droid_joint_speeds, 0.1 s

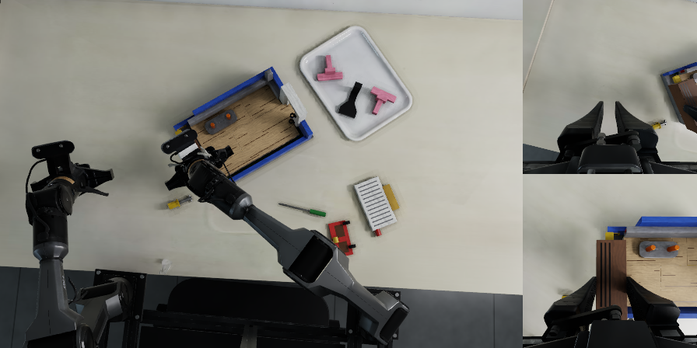R joints 57 133 -112 -8 54 26, 320 139 79, 31 22 -92, 57 -82 0, 50. L joints 17 73 -46 -3 47 4, 268 377 163, 40 10 -91, 24 -97 0, 22. Camera 127 -26 1315, 14 1 -99, 7 -100 0

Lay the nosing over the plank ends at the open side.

[-0.01, -0.02, 0.02, 0.00, 0.00, -0.01, 0.91, 0.01, 0.00, 0.00, -0.01, 0.00, 0.01, 0.78]
